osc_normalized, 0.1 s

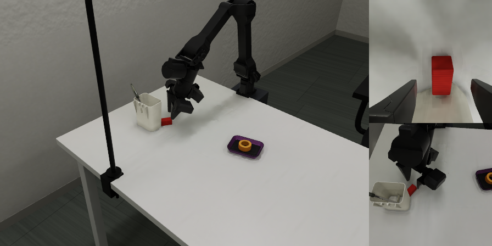R 363 -107 45, 30 -24 -93, 62 78 0, 46. Camera 1213 609 767, -65 -50 -57, -61 79 0

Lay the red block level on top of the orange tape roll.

[0.008, -0.018, -0.036, -0.035, -0.050, 0.003, -0.06]
